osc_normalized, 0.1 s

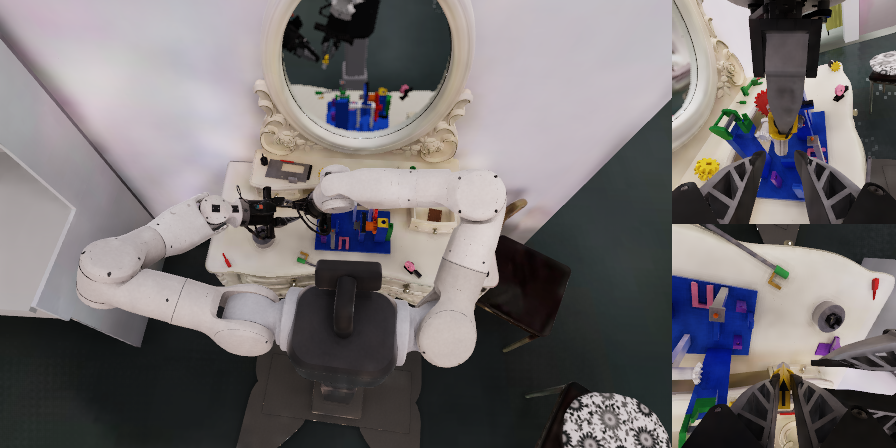R 372 108 243, 27 30 -92, -22 95 24, 9. L 367 152 232, 30 -84 -45, -93 -15 -32, 26. Camera -199 12 1242, 47 2 -88, 6 -100 1

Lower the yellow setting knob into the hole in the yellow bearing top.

[0.000, 0.000, 0.000, 0.000, 0.000, 0.000, 1.00, -0.006, 0.017, 0.008, 0.000, 0.000, 0.000, 0.37]
